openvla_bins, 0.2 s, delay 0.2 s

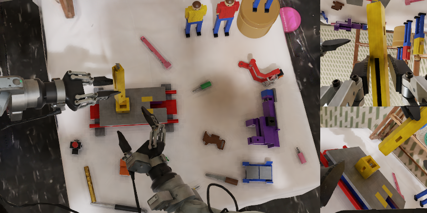R -74 30 1274, -47 -80 37, 60 -60 -53, 100. L -107 -46 1226, 91 -10 40, -26 -89 38, 24. Camera 1359, 0 -24 -97

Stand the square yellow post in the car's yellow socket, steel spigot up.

129 128 128 128 128 129 255 129 133 131 137 133 138 0
